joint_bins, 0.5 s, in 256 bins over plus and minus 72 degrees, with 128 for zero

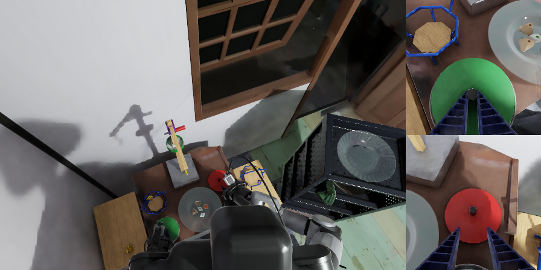R joints -30 -36 62 -90 -3 32 -45, 400 -58 75, 60 41 -69, 57 -82 1, 41. L joints 12 61 -63 -111 -57 43 -17, 182 258 65, 69 -12 -71, -17 -98 0, 15. Camera 48 59 1342, 46 -1 -89, -4 -100 -1

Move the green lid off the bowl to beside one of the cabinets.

128 128 128 128 128 128 128 103 135 141 133 104 137 134 139 0
